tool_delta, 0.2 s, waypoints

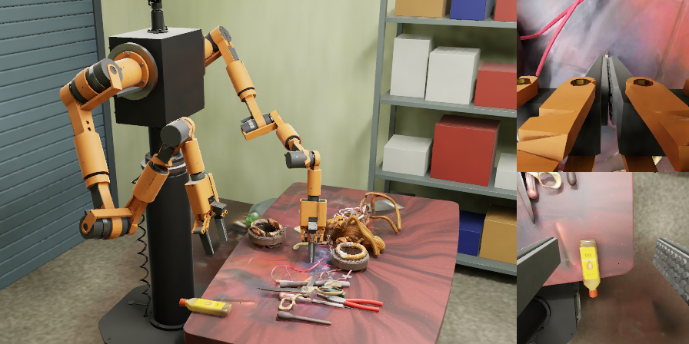R -107 713 1381, 23 97 -10, -39 0 -92, 73. L 173 921 1717, -1 99 -15, -100 0 9, 1. Camera 939, 0 34 94, 100 0 0

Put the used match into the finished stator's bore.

L502500491500500501499
